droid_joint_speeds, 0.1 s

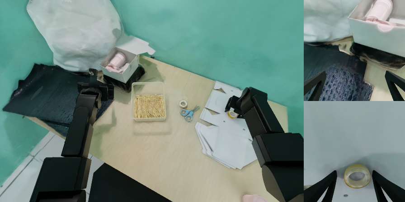R joints -15 21 3 -66 -26 -26 78, 505 -387 20, 3 -2 -100, -53 -85 0, 61. L joints 5 -8 0 86 0 0 -34, 601 270 123, 84 9 -54, 1 -99 -15, 99. Torso joints 220. Base. Camera 218 27 645, 50 0 -87, 0 -100 0

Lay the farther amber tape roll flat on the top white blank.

[0.11, 0.10, 0.05, -0.38, 0.18, -0.27, 0.51, 0.34, 0.00, 0.00, 0.00, 0.00, 0.00, 0.00, 0.00, 0.01, 0.000, 0.000, 0.000, 0.00]
